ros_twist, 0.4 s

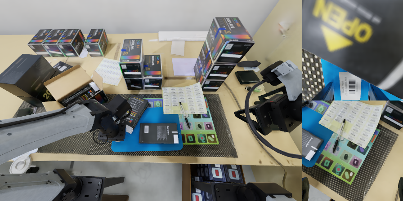R 229 -252 265, 48 30 -83, 53 -85 0, 97. L 195 182 14, -2 1 -100, 8 -100 -1, 37. Camera 61 11 560, 52 4 -85, 4 -100 -2

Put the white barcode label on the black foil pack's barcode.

right_twist: {linear: {x: 0.000, y: 0.000, z: 0.000}, angular: {x: 0.00, y: 0.00, z: 0.00}}
right_gripper: {position: 0.098}
left_twist: {linear: {x: -0.003, y: 0.000, z: -0.001}, angular: {x: 0.00, y: 0.01, z: -0.02}}
left_gripper: {position: 0.028}
